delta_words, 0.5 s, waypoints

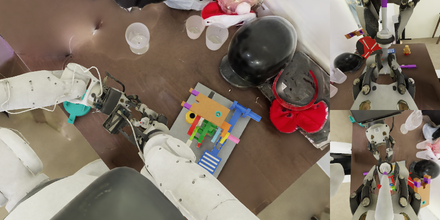R -48 1028 148, -24 84 49, 61 -26 75, 46. L -47 1083 161, 88 -9 -46, -43 23 -87, 14. Camera 1264, 0 98 17, 100 0 0

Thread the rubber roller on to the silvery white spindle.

R open 1 L left 1 down 1 away 1 tipaway 0 close 14
